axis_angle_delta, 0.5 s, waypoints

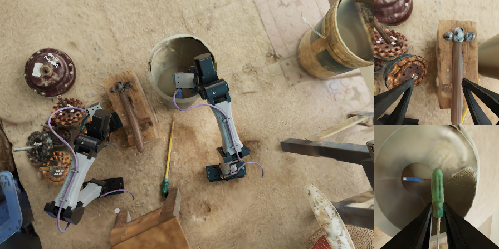R 434 -181 323, 43 30 -85, 90 -5 44, 20. L 313 201 226, 46 4 -89, 23 -97 8, 89. Camera 194 -124 1305, 5 -2 -100, -13 -99 1

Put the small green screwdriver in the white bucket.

right position: 1.4 0.0 1.4; rotation: -0.12 -0.78 -0.61 6.1; gripper: 0.0
left rotation: 0.63 -0.78 0.05 0.1; gripper: 9.0
